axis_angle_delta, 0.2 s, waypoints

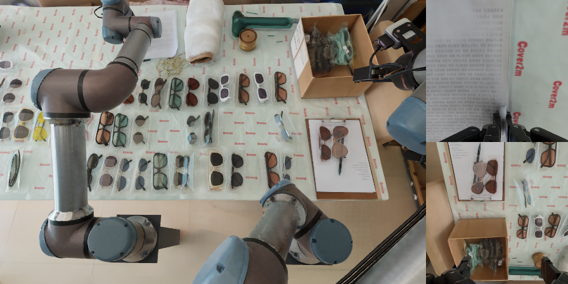R 376 -372 438, 49 -2 -87, 2 100 -1, 88. L 931 406 19, 34 0 -94, -1 100 0, 9. Camera 13 9 958, 35 2 -94, 1 -100 -2

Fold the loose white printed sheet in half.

left position: 0.0 0.0 0.0; rotation: 0.38 0.92 0.11 0.2; gripper: 0.0
